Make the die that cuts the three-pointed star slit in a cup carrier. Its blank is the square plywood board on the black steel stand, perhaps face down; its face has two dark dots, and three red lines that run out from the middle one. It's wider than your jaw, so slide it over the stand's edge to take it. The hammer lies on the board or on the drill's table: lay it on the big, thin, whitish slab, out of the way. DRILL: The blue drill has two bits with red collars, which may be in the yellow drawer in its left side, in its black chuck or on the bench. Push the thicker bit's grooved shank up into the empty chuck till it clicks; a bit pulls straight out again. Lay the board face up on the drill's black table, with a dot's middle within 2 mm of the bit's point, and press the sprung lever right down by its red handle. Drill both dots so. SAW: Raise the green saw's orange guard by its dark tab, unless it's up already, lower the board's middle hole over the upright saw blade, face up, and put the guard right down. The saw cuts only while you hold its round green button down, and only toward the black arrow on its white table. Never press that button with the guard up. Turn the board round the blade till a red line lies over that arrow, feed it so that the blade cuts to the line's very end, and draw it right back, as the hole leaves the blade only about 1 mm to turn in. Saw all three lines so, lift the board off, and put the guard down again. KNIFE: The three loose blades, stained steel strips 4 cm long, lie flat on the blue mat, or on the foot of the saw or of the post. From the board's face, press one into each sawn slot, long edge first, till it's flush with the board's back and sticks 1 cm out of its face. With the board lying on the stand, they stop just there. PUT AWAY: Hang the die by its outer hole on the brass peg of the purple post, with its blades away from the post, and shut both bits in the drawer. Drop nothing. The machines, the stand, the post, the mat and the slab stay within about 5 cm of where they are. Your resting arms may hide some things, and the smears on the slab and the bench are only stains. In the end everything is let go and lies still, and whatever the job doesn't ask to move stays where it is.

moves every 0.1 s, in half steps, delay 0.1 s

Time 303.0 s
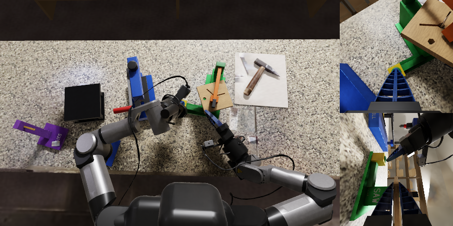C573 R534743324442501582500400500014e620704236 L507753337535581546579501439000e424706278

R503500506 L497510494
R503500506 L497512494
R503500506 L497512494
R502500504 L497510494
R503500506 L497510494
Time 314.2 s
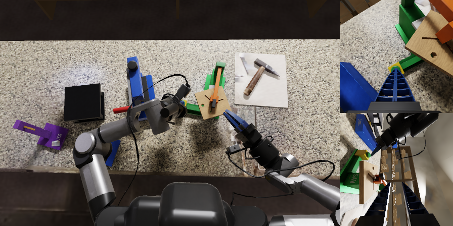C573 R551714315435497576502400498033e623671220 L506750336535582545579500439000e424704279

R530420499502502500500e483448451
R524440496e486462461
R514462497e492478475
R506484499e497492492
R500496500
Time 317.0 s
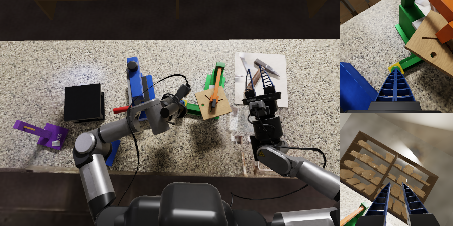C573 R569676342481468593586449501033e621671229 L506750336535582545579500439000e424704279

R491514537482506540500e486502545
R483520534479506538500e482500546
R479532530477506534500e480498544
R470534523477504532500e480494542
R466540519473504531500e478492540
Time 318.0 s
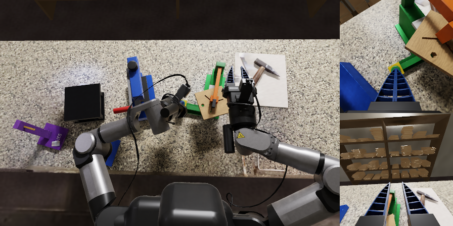C573 R558698352503512599600505497033e611669249 L506750336535582545579500439000e424704279

R454546478471504513500e467480531
R455548472471504509500e464478527
R457542468472504505500e464476527
R460540463474504502500e464476523
R464538461476504502500e466476521
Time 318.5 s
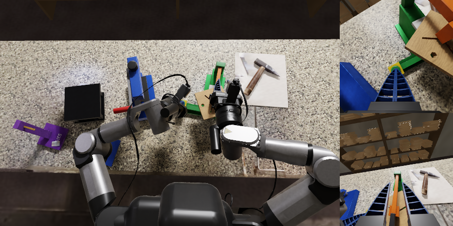C573 R548712344505540591599511489033e603664256 L506750336535582545579500439000e424704279

R470536459476504500500e465478517
R474530456478504498500e467478515
R478524458480504496500e469478513
R482522457482504496500e469480511
R486518461484504496500e473480509
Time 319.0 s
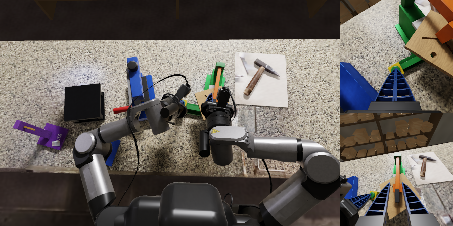C573 R541723331510561579598507482033e595658260 L506750336535582545579500439000e424704279

R489516465486504495500e476482506
R491512469487504495500e478486506
R494510474490502497500e482488504
R494506480494502497500e486490501
R497504486496502498500e488492501
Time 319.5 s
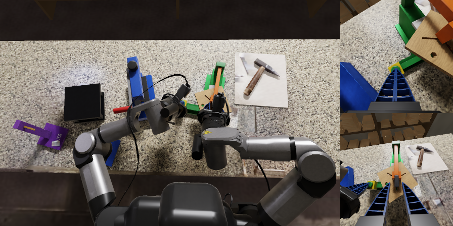C573 R540727324515568571598501479033e590655261 L506750336535582545579500439000e424704279

R497502490e494494501
Re498496500
hold
hold
hold
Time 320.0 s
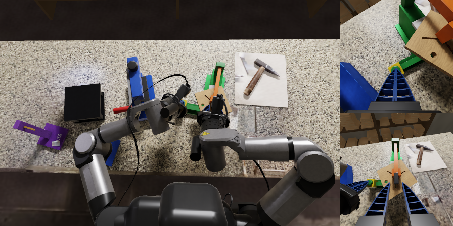C573 R540727322515569570598500478033e589654262 L506750336535582545579500439000e424704278

hold
L498498504506502499500e496504498
L499498508516506501500e487512493
L501498510528512503500e479522488
L505494506534518503500e474528484
L506492497532518503500e474526482
L502494496520510502500e483518488
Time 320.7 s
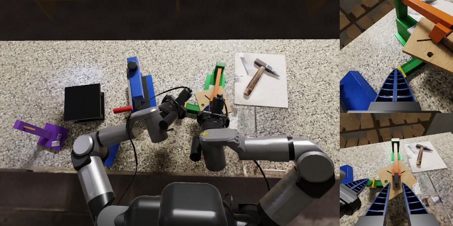C573 R540727322515569570598501478033e589654261 L508747338539571559573516433000e421707276

L502500496508504501500e493508495
hold
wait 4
Le498502498
L499502506504502502500e496504498
L497502512512504503500e496508496
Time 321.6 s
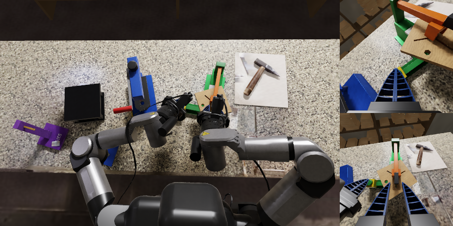C573 R540727322515569570598501478033e589654261 L508747338540567562570521432000e419710275

L494504519517506506500e493512493
L494506521521506508500e493514493
L494504523527508510500e493518491
L496504518529510513500e491520489
L497502516534512515500e491522487
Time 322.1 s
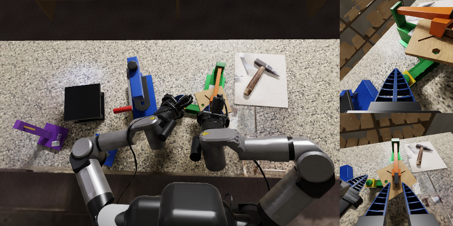C573 R540727322515569570598501478033e589654261 L507747344540556572564539434000e417713273

L503500510536516515500e489524485
L506502501536518517500e488526483
L510498495538518519500e488526483
L517498484540520520500e488526481
L520498474540522520500e488526479
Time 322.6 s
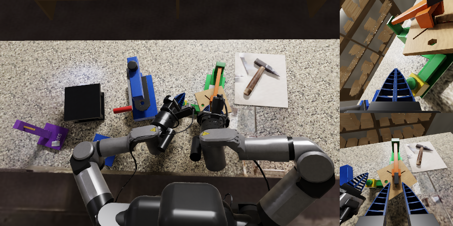C573 R540727322515569570598501478033e589654261 L509744345545535582547569445000e415719269

L525500466540524520500e486526477
L526500457538524521500e488524477
L529502449536524521500e488524477
L531500443536524519500e488522477
L530502439534524519500e488520479
